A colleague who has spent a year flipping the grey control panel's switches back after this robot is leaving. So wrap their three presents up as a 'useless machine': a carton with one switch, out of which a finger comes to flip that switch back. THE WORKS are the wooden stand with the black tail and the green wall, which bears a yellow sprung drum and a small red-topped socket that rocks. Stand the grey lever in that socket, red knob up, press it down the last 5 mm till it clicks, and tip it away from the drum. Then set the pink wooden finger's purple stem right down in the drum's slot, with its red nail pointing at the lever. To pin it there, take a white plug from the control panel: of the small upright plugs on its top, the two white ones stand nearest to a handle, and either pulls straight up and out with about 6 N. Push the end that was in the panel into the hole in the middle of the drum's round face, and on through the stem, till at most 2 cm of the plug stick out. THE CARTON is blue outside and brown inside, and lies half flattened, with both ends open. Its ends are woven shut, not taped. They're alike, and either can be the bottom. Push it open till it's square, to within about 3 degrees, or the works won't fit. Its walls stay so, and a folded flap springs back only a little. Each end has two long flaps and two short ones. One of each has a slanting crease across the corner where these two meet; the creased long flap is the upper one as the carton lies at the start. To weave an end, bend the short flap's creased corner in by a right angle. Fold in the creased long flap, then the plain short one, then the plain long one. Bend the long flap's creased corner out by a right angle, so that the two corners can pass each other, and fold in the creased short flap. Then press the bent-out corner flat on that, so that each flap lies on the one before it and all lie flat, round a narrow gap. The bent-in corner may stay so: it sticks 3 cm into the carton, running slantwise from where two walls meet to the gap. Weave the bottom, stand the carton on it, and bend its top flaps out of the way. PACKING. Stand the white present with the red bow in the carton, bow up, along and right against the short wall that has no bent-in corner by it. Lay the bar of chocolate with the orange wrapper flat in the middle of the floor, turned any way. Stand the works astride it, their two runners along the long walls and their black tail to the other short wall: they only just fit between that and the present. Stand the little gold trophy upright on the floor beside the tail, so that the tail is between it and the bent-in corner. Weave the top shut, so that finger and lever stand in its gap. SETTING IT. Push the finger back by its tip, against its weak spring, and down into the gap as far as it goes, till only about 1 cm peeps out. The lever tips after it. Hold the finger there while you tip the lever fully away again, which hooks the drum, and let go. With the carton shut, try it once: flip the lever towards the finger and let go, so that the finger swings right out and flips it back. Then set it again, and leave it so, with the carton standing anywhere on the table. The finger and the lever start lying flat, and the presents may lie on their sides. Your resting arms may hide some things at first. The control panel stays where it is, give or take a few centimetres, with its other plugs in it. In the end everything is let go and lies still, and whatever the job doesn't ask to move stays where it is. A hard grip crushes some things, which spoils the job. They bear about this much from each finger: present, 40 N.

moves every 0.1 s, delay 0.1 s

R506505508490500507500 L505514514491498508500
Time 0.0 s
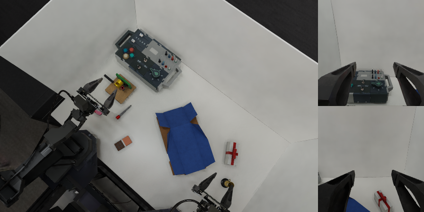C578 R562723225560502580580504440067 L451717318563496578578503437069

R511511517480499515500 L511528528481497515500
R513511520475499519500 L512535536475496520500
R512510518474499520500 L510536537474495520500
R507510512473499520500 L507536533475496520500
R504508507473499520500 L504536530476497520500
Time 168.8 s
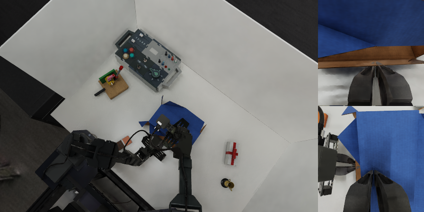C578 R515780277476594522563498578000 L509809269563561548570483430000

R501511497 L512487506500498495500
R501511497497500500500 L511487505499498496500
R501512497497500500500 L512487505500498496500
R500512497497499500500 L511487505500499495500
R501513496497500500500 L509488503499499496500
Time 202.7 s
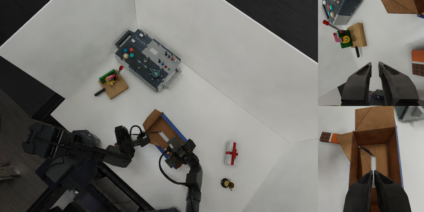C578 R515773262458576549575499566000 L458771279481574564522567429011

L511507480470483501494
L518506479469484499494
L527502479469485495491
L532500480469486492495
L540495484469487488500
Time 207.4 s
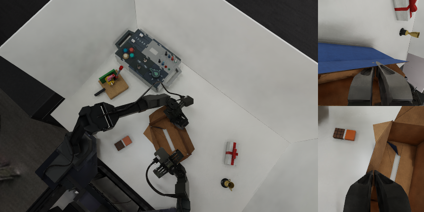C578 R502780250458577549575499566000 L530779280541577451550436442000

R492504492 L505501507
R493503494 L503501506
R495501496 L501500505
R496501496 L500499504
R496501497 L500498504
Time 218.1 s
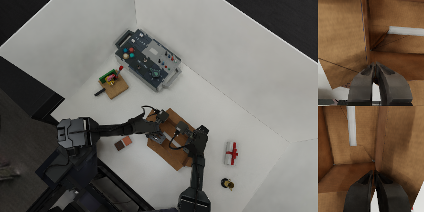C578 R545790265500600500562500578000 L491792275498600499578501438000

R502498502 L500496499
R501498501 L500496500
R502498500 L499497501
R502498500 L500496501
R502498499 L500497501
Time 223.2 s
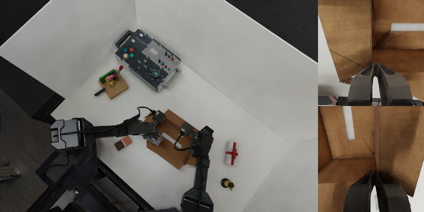C578 R550790264500600500562501579000 L488790274499600499579500438000

L499500499
R502500500
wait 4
R495498501 L504497499
R490496501 L509495499
R488483502 L511483498
R484472503 L514473498
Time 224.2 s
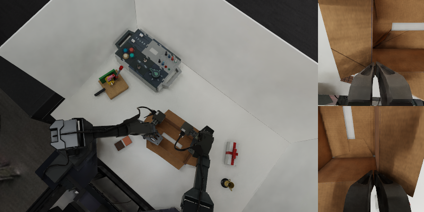C578 R551789264500600499562501579000 L488789274498600499579501438000

R486474505 L512478498
R486484505 L510485498500500497500
R487492505 L508493498500500497500
R488494505 L508495498
R487494505 L507495498
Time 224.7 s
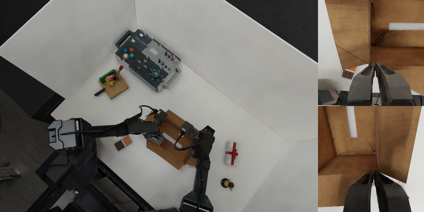C578 R550784263500600498563502578000 L489784274497600499579502438000

R488494505 L507495498
R490496504 L506496499
R494497502 L504497499
R498499501 L502499499
hold
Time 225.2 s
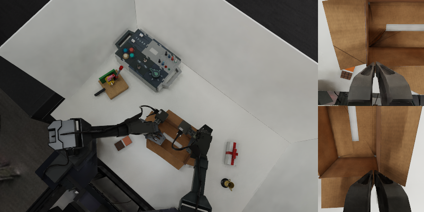C578 R548783264500600499561501579000 L491783273499600499578500438000

hold
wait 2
L497483511501496499500
L494467521501493498500
L486464541502486496500
L480472558502480494500
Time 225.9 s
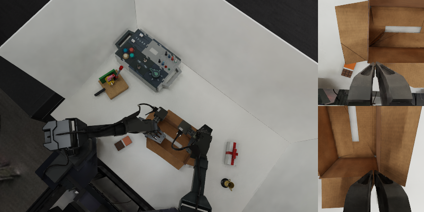C578 R547782264500600499561500579000 L490776276502600500581498442000

R486492491500497501500 L473478564502477494500
R471483483500494502500 L466482562502477494500
R458469487500488504500 L461484557503478495500
R454460495499483505500 L458484555503478495500
R451458499498480506500 L453485551504477495500
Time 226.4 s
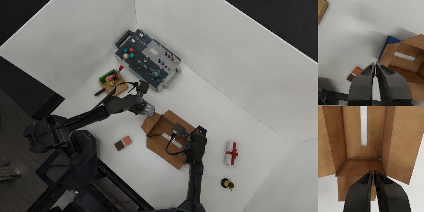C578 R538774262497600501554501584000 L479764302512599506595490471000

R450456503499478506500 L450486548504477495500
R445461503500475507500 L446486544504477496500
R442466502500473508500 L443486541504477496500
R438477502500472509500 L461494525502484498500
R435486503500471509500 L480501511500492500500
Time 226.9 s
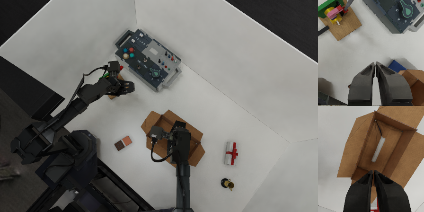C578 R514757264487599498521505598000 L458755323517597519598482503000

R434501504500472509540 L495507500
R434515505499472509540 L497508499
R437529505498475508540 L497508499
R441537506498478507538 L497507500
R446545505499481507525 L498506500
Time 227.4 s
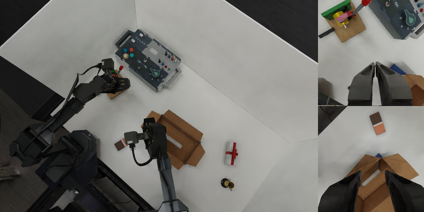C578 R486758266477597492479503598049 L456754324517596520598481507000

R449550503499483506511 L498505500
R453555501499486505500 L499504500
R456558498499487504500 L499502500
R461560495499489503500
R464563493498490503500
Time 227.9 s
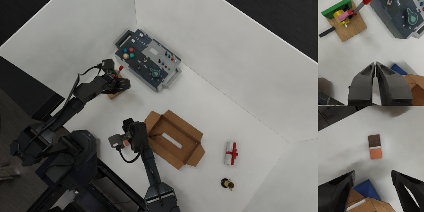C578 R465779267472595486457500590066 L456755324516597519598482507000

R468566490498491502500
R471567486498492501500
R483546489499495500500
R493524492
R501511494
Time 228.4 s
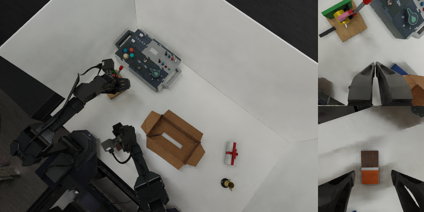C578 R452800266471594484447498585066 L455755324516597519598482507000

R504509495
R504509494
R504509494497500499500
R504506496
R503504498
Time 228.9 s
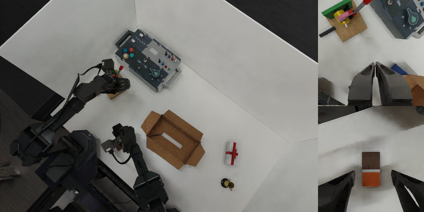C578 R452802265471594483447499585066 L455755324516597519598482507000

R502502498
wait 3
R500503500
R500506500
R500507500
R499507500
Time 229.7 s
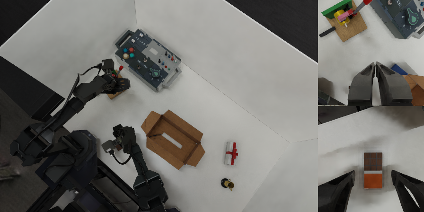C578 R452804264472594481446501584066 L455755324516597519598482507000

R499508500
R499507500
R499507500
R499508499
R498508499
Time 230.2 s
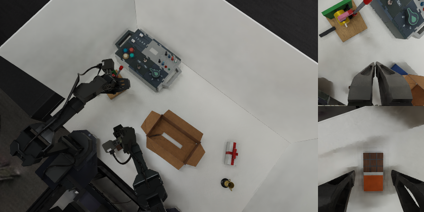C578 R452807264472594482447501585066 L455755324516597519598482507000

R499508499
R498508499
R498507499
R498508499
R497508499500500501500
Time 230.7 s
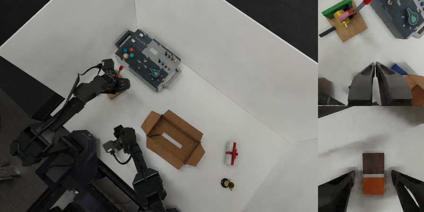C578 R452810264472594482447501585066 L455755324516597519598482507000

R497507499
R498506499
R498505499
R498504500
R499504500
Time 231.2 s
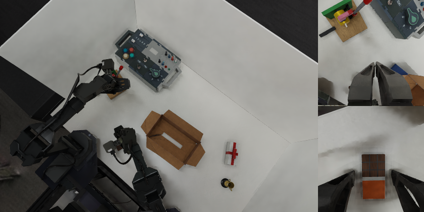C578 R451812263471594481447500585066 L455755324516597519598482507000

R498504500
R498504500
R498504500
R498504500
R498504500
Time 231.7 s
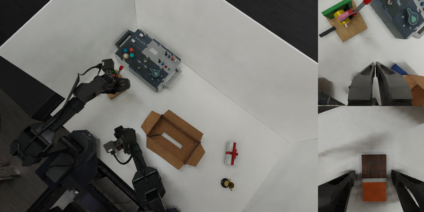C578 R451814263471594481447501585066 L455755324516597519598482507000

R498504500
R498505499
R500500500
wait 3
R500500500
R500498501
R500498500500500500466
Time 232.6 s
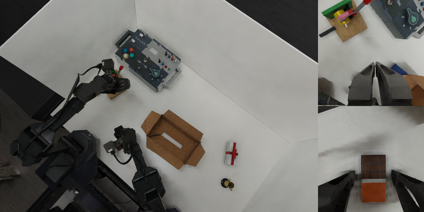C578 R451814263470594482447500585066 L455755324516597519598482507000

R500498500500500500466
R499498501500501500478
R499498501500501500489
R499498501500501501489
R499498501500501501489
R499498501
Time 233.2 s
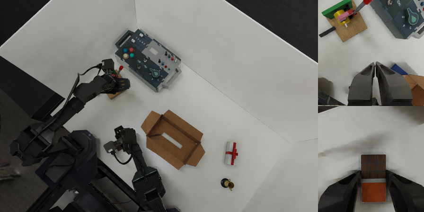C578 R451814263471594481447500585043 L455755324516597519598482507000

R499498501
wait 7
R500477500
R500454500
R501438501501499500490
R502434501
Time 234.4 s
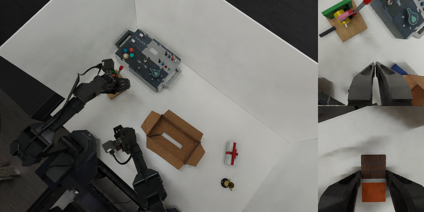C578 R451805263470594481448500585043 L455755324516597519598482507000

R514438505501495500490
R523441510502492501490
R535445514503490501490
R543448516503490501490
R549454514503490500490
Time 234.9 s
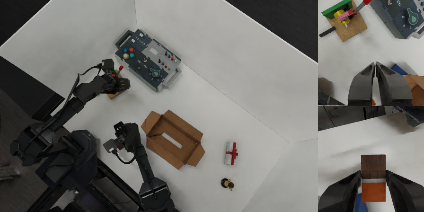C578 R459781264472594479439500579043 L455755324516597519598482507000

R551457511503490500490
R556465509502490499490
R559471509502490499490
R563483508501491499490
R564491507501492499490
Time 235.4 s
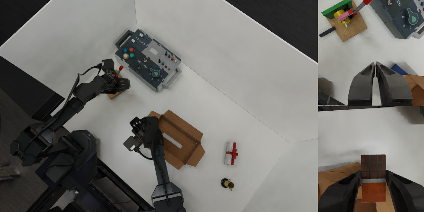C578 R483767267476594476427498569043 L455755324516597519598482507000

R563504505500493499490
R562513503499494499490
R558525501498494499490
R555537497497495499490
R540547496497497499490
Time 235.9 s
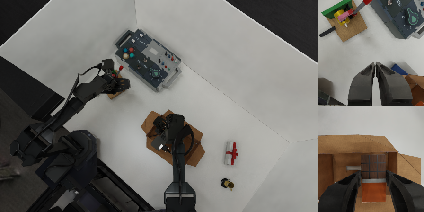C578 R509770269479594475420498560043 L455755324516597519598482507000

R527553496497498499490
R513538497497498499490
R505521497497498499490
R502510497
R500508498
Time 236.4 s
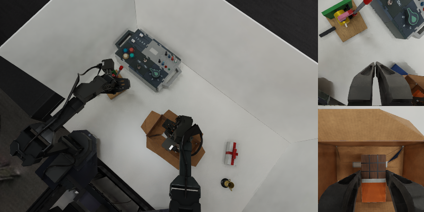C578 R518782268480594473419500559043 L455755324516597519598482507000

R501507497
R501507498
R501505498
R500503499
hold
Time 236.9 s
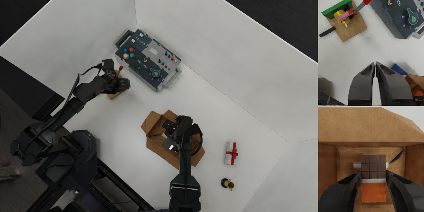C578 R518784268480594471419501558043 L455755324516597519598482507000

hold
hold
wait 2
R501511498500500501490
R502524496
R503533496
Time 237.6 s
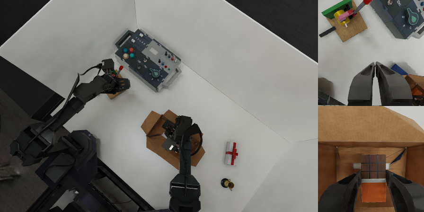C578 R518787267480594471418501558043 L455755324516597519598482507000

R503537499
R502535500
R502530500
R501524500
R501515500
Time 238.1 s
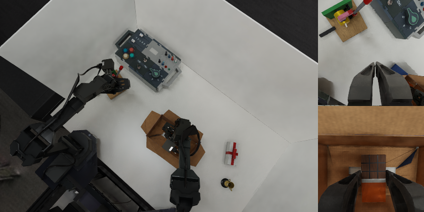C578 R518801267480594471418501557043 L455755324516597519598482507000

R502512500
R502512499
R502512499
R501510500
R501509500
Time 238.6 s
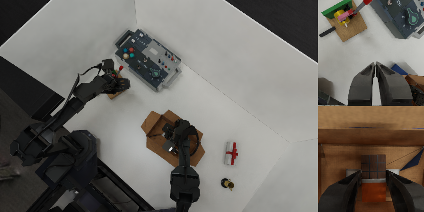C578 R518806267480594471418501557043 L455755324516597519598482507000

R501509500
R501509500
R502508500
R502505499
R502502500
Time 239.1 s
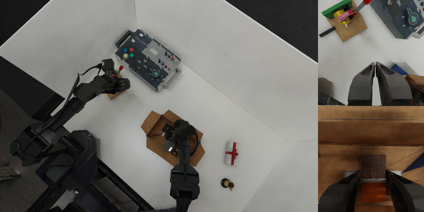C578 R518810267480594471418501557043 L455755324516597519598482507000

hold
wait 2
R501503500
R501506500
R501505500
R500506499
